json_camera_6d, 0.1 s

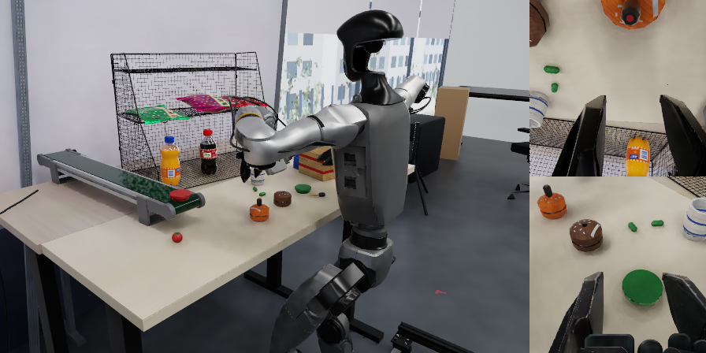R 177 -46 1223, -89 45 -11, -28 -31 91, 40. L -37 0 1041, -17 76 63, -74 33 -59, 35. Camera 443, 1 -95 -32
{"right": {"position": [0.177, -0.046, 1.223], "rotation": [-0.373, -0.836, -0.402, -0.277, -0.313, 0.908], "gripper": 0.040}, "left": {"position": [-0.037, 0.000, 1.041], "rotation": [0.656, 0.566, -0.500, -0.735, 0.330, -0.592], "gripper": 0.035}}

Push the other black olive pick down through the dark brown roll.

{"right": {"position": [0.202, 0.003, 1.211], "rotation": [-0.383, -0.833, -0.399, -0.290, -0.301, 0.908], "gripper": 0.039}, "left": {"position": [-0.064, -0.004, 1.055], "rotation": [0.848, 0.389, -0.361, -0.524, 0.506, -0.686], "gripper": 0.036}}
